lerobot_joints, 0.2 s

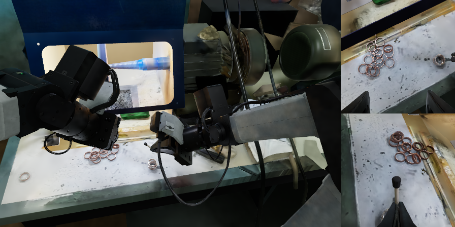R joints 13 89 39 -2 -44 -56, 303 -62 84, 27 77 -58, 96 -19 20, 2. L joints -37 78 60 -38 -7 -11, 294 60 162, 51 -22 -83, -39 -92 1, 55. Camera -78 -2 564, 72 -17 -68, -16 -98 7
{"right_j1.pos": 12.8, "right_j2.pos": 89.3, "right_j3.pos": 38.7, "right_j4.pos": -2.1, "right_j5.pos": -43.6, "right_j6.pos": -56.2, "right_grip.pos": 2, "left_j1.pos": -36.5, "left_j2.pos": 78.1, "left_j3.pos": 59.6, "left_j4.pos": -38.3, "left_j5.pos": -7.1, "left_j6.pos": -11.4, "left_grip.pos": 56}

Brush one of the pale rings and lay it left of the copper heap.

{"right_j1.pos": 8.8, "right_j2.pos": 88.7, "right_j3.pos": 34.2, "right_j4.pos": 6.0, "right_j5.pos": -49.9, "right_j6.pos": -46.8, "right_grip.pos": 0, "left_j1.pos": -41.3, "left_j2.pos": 83.6, "left_j3.pos": 58.2, "left_j4.pos": -31.6, "left_j5.pos": -8.4, "left_j6.pos": -13.3, "left_grip.pos": 50}
